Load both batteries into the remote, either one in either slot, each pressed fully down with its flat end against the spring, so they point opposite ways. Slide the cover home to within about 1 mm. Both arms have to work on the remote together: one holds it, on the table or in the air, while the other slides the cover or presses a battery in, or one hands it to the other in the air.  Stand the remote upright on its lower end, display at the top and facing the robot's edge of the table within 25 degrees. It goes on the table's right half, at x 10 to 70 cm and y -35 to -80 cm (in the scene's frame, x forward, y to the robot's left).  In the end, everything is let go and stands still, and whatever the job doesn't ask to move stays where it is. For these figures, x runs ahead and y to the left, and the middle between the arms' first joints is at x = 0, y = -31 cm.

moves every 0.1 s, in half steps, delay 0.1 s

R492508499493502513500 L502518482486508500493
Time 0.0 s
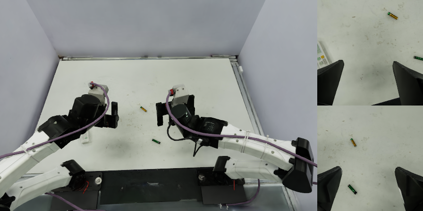C557 R512672360469538587595505532091 L447676354520561577598493480091

R486516499485502529500 L504534464474514501493
R478522498478504540500 L481544468462506500491
R476524497475504550500 L462546480456496501495
R470514499474506556494 L442542494454486501493
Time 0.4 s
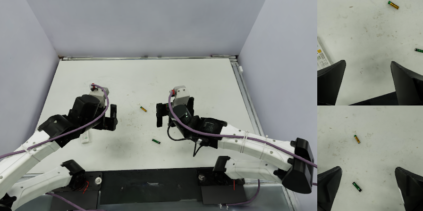C557 R511676359466542584594517530091 L443682351519571568598491482081

R466510498473506560494 L440530500454486501500
R464504498475506562493 L443520502458488499494
R462500498475506564500 L445520502458488499500
R464500500475506564500 L443520502458488499494
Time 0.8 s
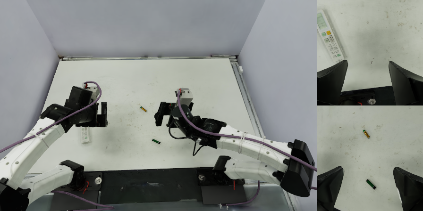C557 R507682358459546579588541522083 L431690352508586550600492499074

R462494500477506566500 L441524502458488501500
R462492502477506566500 L439524502456488501500
R460492500477506566500 L440524500456488501500
R460488502477506566494 L439524504458486501500
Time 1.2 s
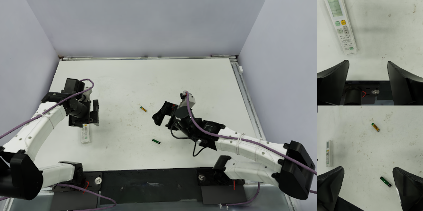C557 R504686357451546574576564511083 L420696353501596528599495513071

R462490502477506564494 L437526507458486501500
R463490504479506560494 L445532524470488501500
R465488504482506556500 L451534541484490500500
R469482507484504551500 L461530548494492499500
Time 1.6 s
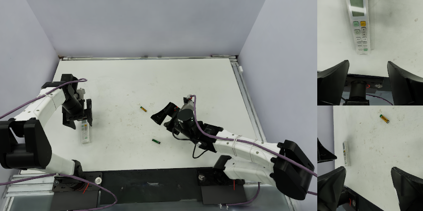C557 R500690356443543570559581499076 L411703355499600508597499524071

R469480507486504551500 L473532529494496499500
R473480509487506549500 L483530510492498499500
R473482507487504545500 L493530491488500499500
R473484507485506549495 L495520489490500499500
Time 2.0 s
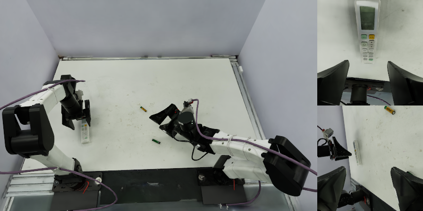C557 R497693356438540568544589489076 L408708357499600503596500527071

R471482509484506555495 L497514490492502499500
R473486507484506557494 L497506494
R475480507484506555500 L496502496
R475466509490506553500 L496502496
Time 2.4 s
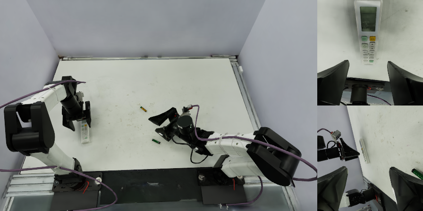C557 R494698355434537565528593476069 L408710356499600501596501527071

R475456511492506551500 L498502496
R477460510493506549500 L498502496
R479464506493504548500 L498502496
R482464502496504542500 L498500496
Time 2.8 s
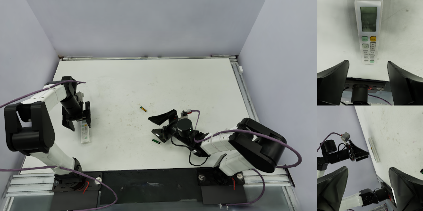C557 R491698356431531566511594468069 L408710356499600500597501526071

R488460503501502532500
R490454503505502527500
R492456503506500519500
R494468501504500515500
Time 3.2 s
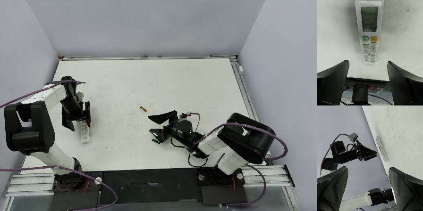C557 R490696357429525566501594466069 L408710356499600500597501526071

R496478500505500511500
R496480500505500509500
R496488500
hold
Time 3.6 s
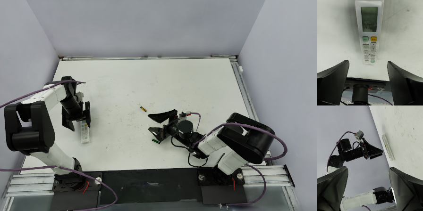C557 R490693356428520567497595468069 L408710356499600500597501526071

hold
R502504500
R502504500
R502504500
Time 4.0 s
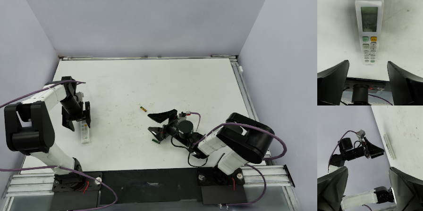C557 R489693356428520567496595468069 L408710356499600500597501526071

R502504500
R502504502
R502504502
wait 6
L502516504502498500489
L503528506502498500489
L503532506502500500492
L503534510
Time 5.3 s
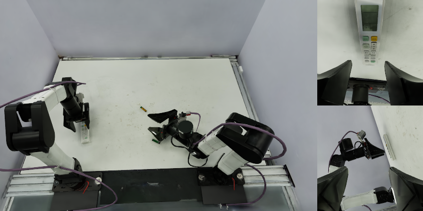C557 R489693356428520567496595468069 L408712355500600498597501526061

L502532516
L502530516
L500526516
L500524514504498500491
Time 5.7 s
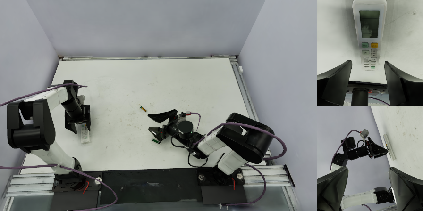C557 R490693356428520567497595468069 L408716355500600498597501526061

L500524514504498500491
L501526512504498500493
L503526510
L503520510
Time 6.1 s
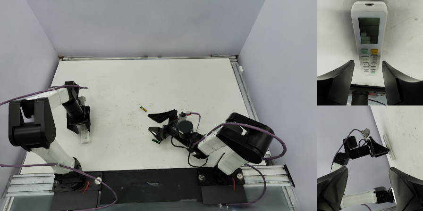C557 R490693356428520567497595468069 L408718355500600498597501526052

L503514512
L501510512
L501508510
L501508508
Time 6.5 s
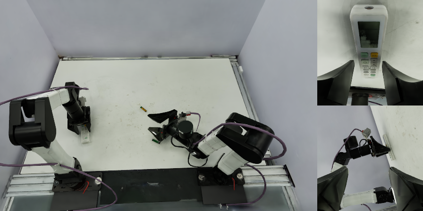C557 R490693356428520567497595468069 L408719356500600499597501526052

L503508508
L501506506
L502504504
L502502502
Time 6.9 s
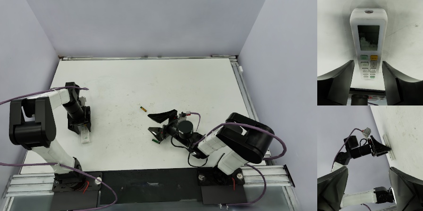C557 R490693356428520567497595468069 L408720356499600500596501526052

hold
hold
hold
L502500500500502500460
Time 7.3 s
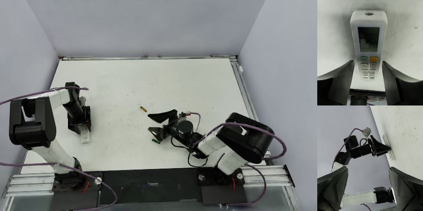C557 R490693356428520567497595468069 L408720357499600500596501527052

L502500500500502500460
L502500500500502500460
L500500500500500500464
L500500500500500500464
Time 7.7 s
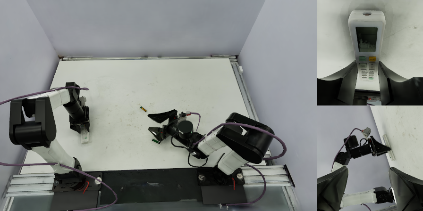C557 R490693356428520567497595468069 L408720357499600500596501527036

L500500500500500500464
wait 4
L503490474488500499490
L505480450478500496490
L507456471488506495490
L508434497503512494490
L507434513509512495490
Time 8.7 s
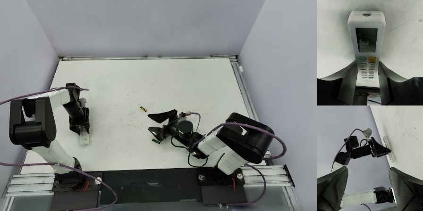C557 R490693356428520567497595468069 L408719353500600494596502526036

L514428540527522495490
L523430549535530494490
L533436546539540494490
L539438548543546493490
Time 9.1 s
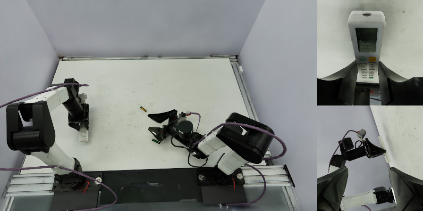C557 R490693356428520567497595468069 L411711357501600505599498517036

L541444547543548493490
L544454543543550493490
L544464537541552494490
L545468535541552494490
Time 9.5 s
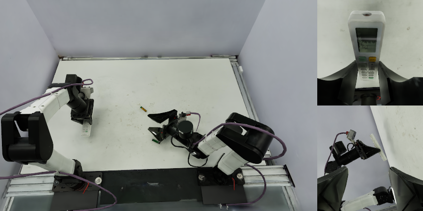C557 R490693356428520567497595468069 L416706361506598521600495495036

L544468537543552495490
L544466541547552495490
L546464543549552497490
L550462544551552497490
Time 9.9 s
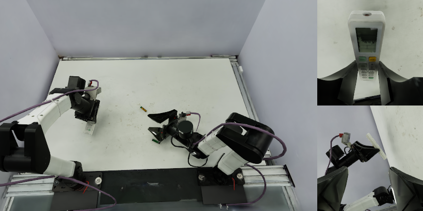C557 R490693356428520567497595468069 L422704363513593533596497472036

L549460546550552499490
L549460546550552499490
L549460548552552500490
L551460548554552500490
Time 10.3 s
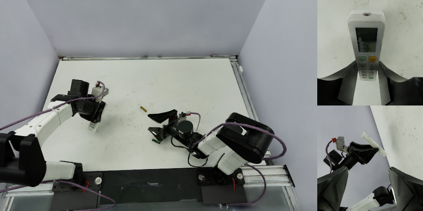C557 R490693356428520567497595468069 L428702366521587545587504452036

L551458546554552500490
L553452546556552500490
L555450548558550500490
L555448546558550500490
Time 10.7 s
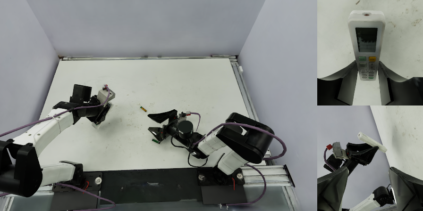C557 R490693356428520567497595468069 L434702368530579554575516436036

L557446546560550500490
L555444546560550500490
L557442546562550501490
L558440544564550501490
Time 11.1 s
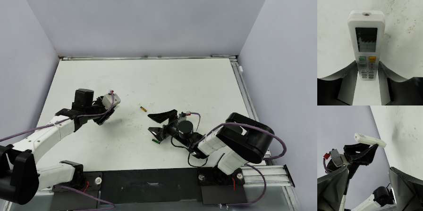C557 R490693356428520567497595468069 L439701371540569560560530426036

L560436543566548503490
L560432543566548501490
L560428541568546501490
L558426540570546502490
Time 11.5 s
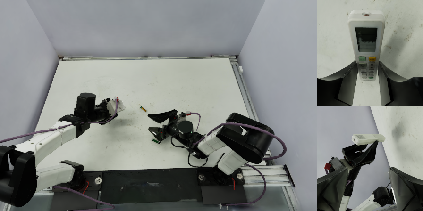C557 R490693356428520567497595468069 L445700374551558564544547423036

L556428536570546502490
L556428536570544502490
L557430534572542502490
L557430530572542502490
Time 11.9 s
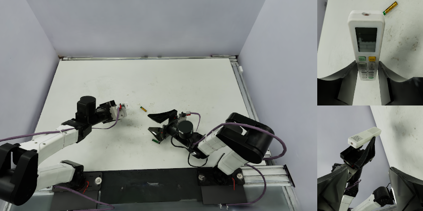C557 R490693356428520567497595468069 L451698377560545566529564429036

L558428526574542502490
L556424526576542502490
L556426520576542502490
L557430516576542504490
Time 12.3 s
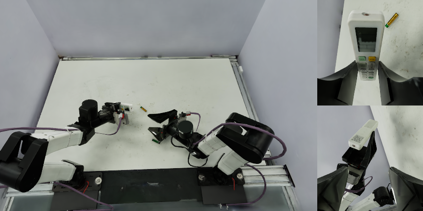C557 R490693356428520567497595468069 L457697379570533563516579441036

L557434510576542504490
L557436508576542504490
R489500507 L544458507558532504490
R481500512 L532472505542524503490
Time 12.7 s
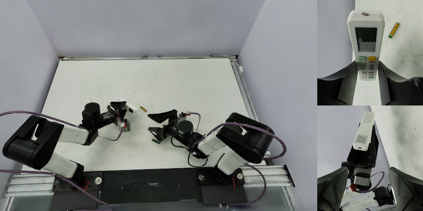C557 R490694356428521567497595468069 L463699380578525557503590457036

R476498518 L519480506528516503490
R472486521 L515486506520512502490
R474478517 L513486505516510500490
R476480518 L512478505516508498490
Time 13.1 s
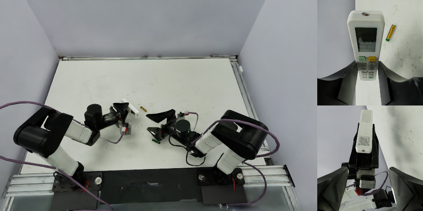C557 R487696358429523566499594466069 L464702380580526555499591459036

R476482516 L512468505519508496490
R474482517 L512460505519508496490
R474482517 L512460505519508496490
R474482517 L512464503517508496490
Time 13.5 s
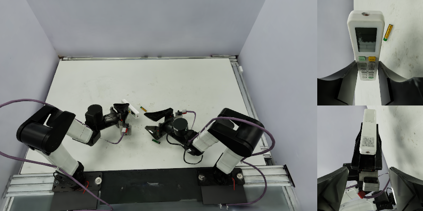C557 R485696360428523566499594466069 L464703380580526555498591459036

R476484518502500502500 L512464505517508496490
R480484516 L510466505515506496490
R485486512 L508472505512504497490
R489488509 L503478506508502497490
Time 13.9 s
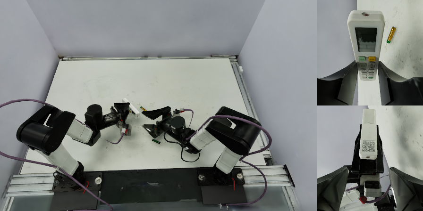C557 R483695361428522566498594467069 L465701380582522553498593464036

R491490505 L501484506506502499490
R491490507 L501488506
R491488507 L499492506
R491488505 L499492506
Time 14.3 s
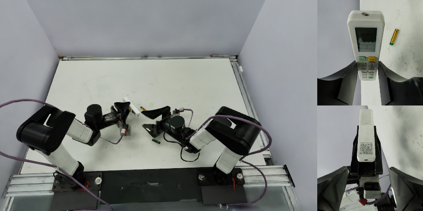C557 R482694362428522566498594467069 L466699380583521552498594466036

R496494504 L498496504
hold
hold
L500504500
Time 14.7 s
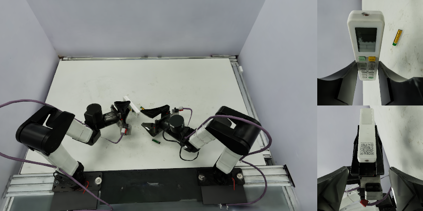C557 R481694362428522566498594467069 L466698381583520552498594467036

L500504500
L500504500
L498504502
L498504502
L498504500
L498506500
L498506500
L498506500
L498506500
L498504500
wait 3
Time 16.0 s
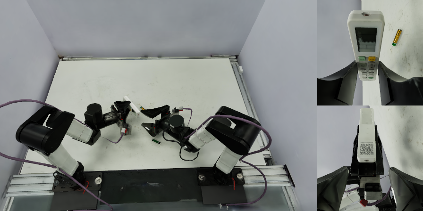C557 R481694362428522566498594467069 L466699380583520552498594466036

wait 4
R486502515
R477504526502502502500
R477504528
R479500526
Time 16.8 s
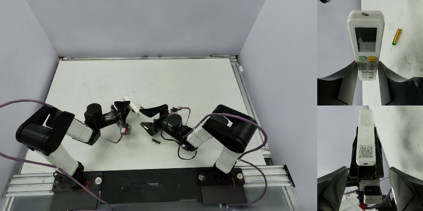C557 R478696365429523566499594466069 L466699381583520552498594466036

R484492522504502504500
R479486524505500507500
R486488519506500505500
R488490515504500504482
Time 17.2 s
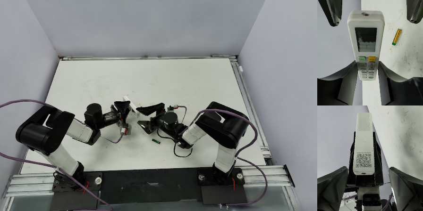C557 R475697367428522566499594466069 L466699381583520552498594466036

R491490513504500504482
R488490517504500504487
R488494517
R490494515
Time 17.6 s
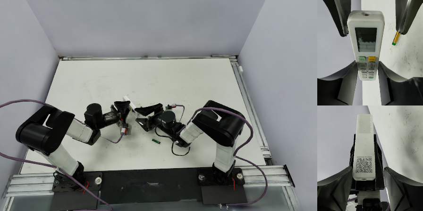C557 R473697369428522566498594467051 L466699381583520552498594466036

R495492512
R499490508
R501488506
R501488506
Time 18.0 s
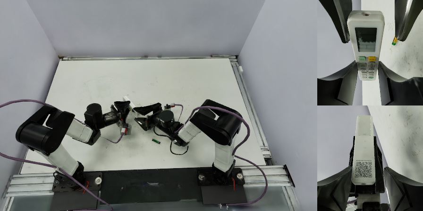C557 R472697370428522566498594467051 L466699381583520552498594466036

R501490506
R501490506
R501490506
R502492504
R500494502
hold
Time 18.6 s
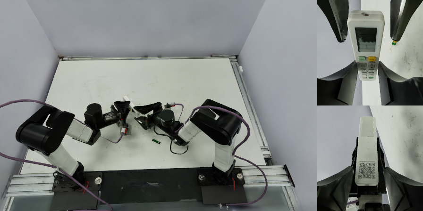C557 R473696371429520567497595468051 L466699381583520552498594466036

hold
hold
R500500498500500500460
R500500500500500500460
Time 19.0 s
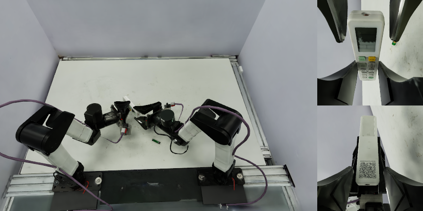C557 R472696370428520566497595468040 L466699381583520552498594466036

R502500500500500500461
R500502500500500500465
R500502498500500500465
R500502500500500500465
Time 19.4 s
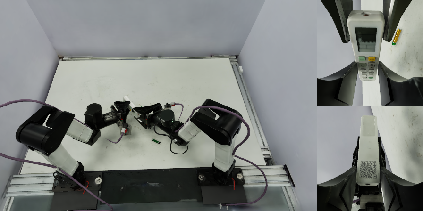C557 R472696370428520567497595468036 L466699381583521552498594466036

hold
hold
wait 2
L502500498500500500514
L502500498500500500510
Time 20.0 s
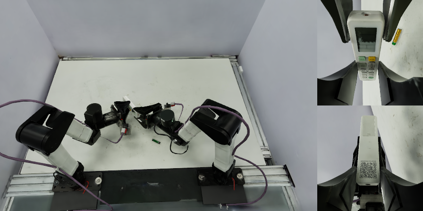C557 R472696370428520567496595468036 L466699381583521552498594467036

L502500500500500500510
hold
hold
hold
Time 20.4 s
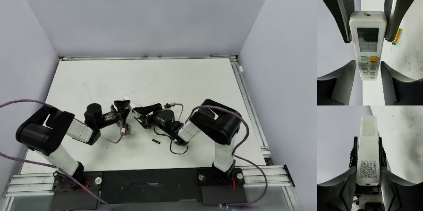C557 R472696370428520566497595468036 L466699381583521552498594467046

L500500500500498500509
L500500500500498500509
L498500502500498500507
hold
hold
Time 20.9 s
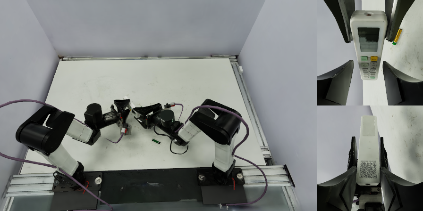C557 R472696370428520566497595468036 L466698381582520553498594467054

hold
L479496486
L459492473
L442490464504494504500
L434496459507490509500
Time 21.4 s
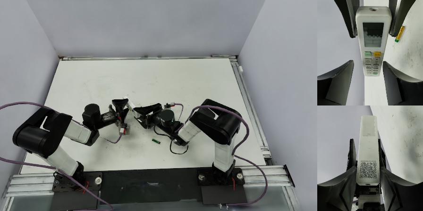C557 R472696370428520566497595468036 L461695380580518557500595470054

L449508468514484518500
L460520478518478522500
L462524494521470526500
L463514504529466529500
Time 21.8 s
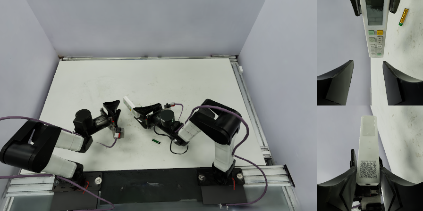C557 R472696370428520566497595468036 L454695376573518566496597478054

R502500500520496480490 L471506507493466491500
R502498498542490460490 L477502506457468451500
R502498500574482432490 L484496502425468413500
R500490502598476414490 L492504499405472393500
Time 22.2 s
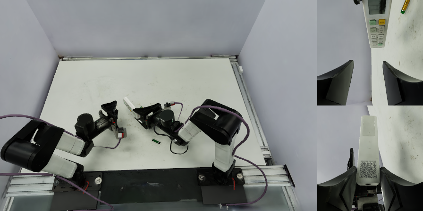C557 R473698370428521566511597481036 L451693377565515574510595472054

R498486504613472400490 L498518500390474384500
R498492504620470392490 L498532500382476379500
R500500500621470388490 L505536492379480374500
R502504500621472386490 L511532487381482373500
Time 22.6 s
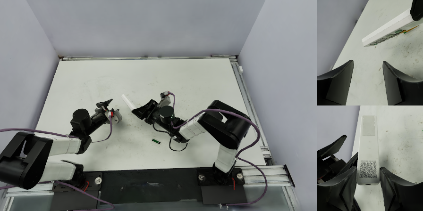C557 R473696371428518566551579534036 L449693378561514578561555442054

R502504500612476395490 L516522486383484369500
R504498504600478408490 L518516486385484369500
R505492509582484426490 L517514488383484369500
R505488511567488443490 L519504488388484367500
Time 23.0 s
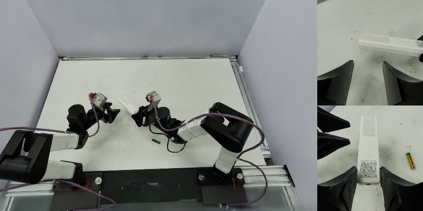C557 R474699371427521565568525569036 L448696378560517578580479443054

R501482508546494465490 L519496490392484368500
R499478506528498481490 L517492490394482368500
R497478506517500492490 L517484494398482368500
R496478504510502497490 L515476496401480369500
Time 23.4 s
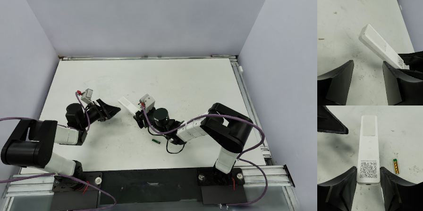C557 R475699372427522565567502574036 L449699377560521577551416483054

R494476501508502501490 L512476497430486404500
R494476501506502503490 L508474497458494437500
R494478501 L517478506483500468500
R496484502 L527490515492502483500
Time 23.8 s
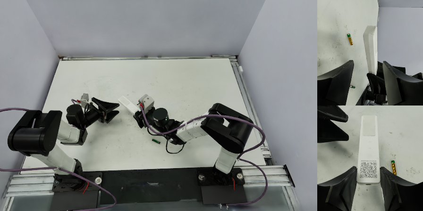C557 R474697372428520566567499574036 L450696377561519577515402512054

R498494500 L525500515495504491500
L526500523498502496492
R500504498 L521498526502500496492
R500504498 L521498528504500498493
